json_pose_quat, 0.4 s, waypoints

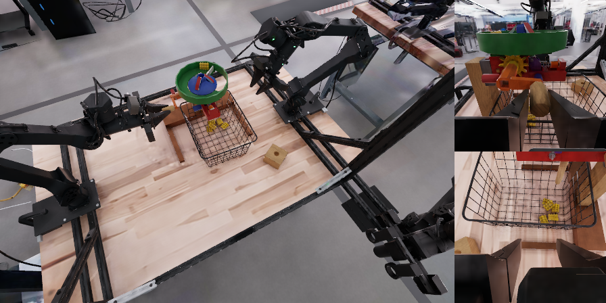R 31 -263 209, 1 59 -81, 100 1 1, 36. L 70 63 220, -3 -100 -9, -100 3 -3, 19. Camera -445 102 774, 44 -23 -87, -46 -89 1
{"right": {"position": [0.031, -0.263, 0.209], "rotation": [0.213, -0.669, -0.677, -0.222], "gripper": 0.036}, "left": {"position": [0.070, 0.063, 0.220], "rotation": [0.475, 0.508, -0.538, 0.477], "gripper": 0.019}}

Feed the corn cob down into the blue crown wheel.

{"right": {"rotation": [0.213, -0.668, -0.677, -0.222], "gripper": 0.037}, "left": {"position": [0.077, 0.063, 0.197], "rotation": [0.482, 0.506, -0.536, 0.473], "gripper": 0.000}}
